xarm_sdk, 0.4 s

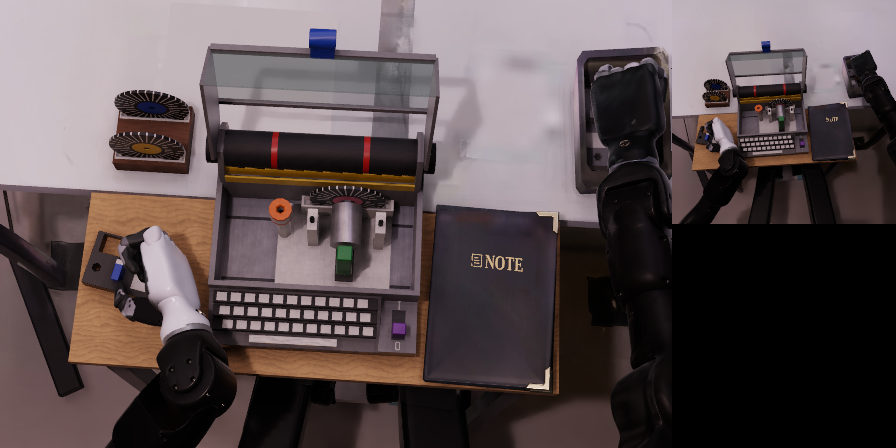R 675 -384 58, 45 -6 -89, 88 20 43, 15, tips -28 95 159, -33 134 174, -34 100 113, -51 109 108, -69 116 101. L 467 222 33, 8 85 -53, 98 -15 -9, 25, tips -11 110 152, -9 163 147, 8 124 97, 22 122 94, 44 125 93. Camera 157 -28 1267, 28 -1 -96, -2 -100 0
right.set_servo_cartesian([674.8, -384.4, 57.9, 154.4, 8.5, 98.9])
right.set_gripper_position(191)
right.move_thumb(-28.0, 94.8, 159.1)
right.move_index(-32.8, 133.9, 173.6)
right.move_middle(-34.5, 99.7, 112.9)
right.move_ring(-50.7, 108.5, 108.0)
right.move_little(-69.5, 116.0, 100.9)
left.set_servo_cartesian([467.3, 222.1, 32.6, -170.0, -57.6, 72.8])
left.set_gripper_position(351)
left.move_thumb(-10.9, 109.7, 151.9)
left.move_index(-9.3, 163.4, 147.0)
left.move_middle(7.6, 123.8, 97.0)
left.move_ring(22.5, 122.4, 93.5)
left.move_little(44.0, 125.0, 93.5)

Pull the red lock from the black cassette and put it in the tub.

right.set_servo_cartesian([674.7, -384.3, 57.3, 154.5, 8.5, 99.0])
right.set_gripper_position(363)
right.move_thumb(-28.0, 94.7, 159.2)
right.move_index(-32.8, 133.8, 173.5)
right.move_middle(-34.4, 99.7, 112.8)
left.set_servo_cartesian([467.4, 222.2, 32.1, -170.1, -57.6, 72.9])
left.set_gripper_position(622)
left.move_thumb(-10.9, 109.4, 152.0)
left.move_index(-9.4, 164.8, 147.2)
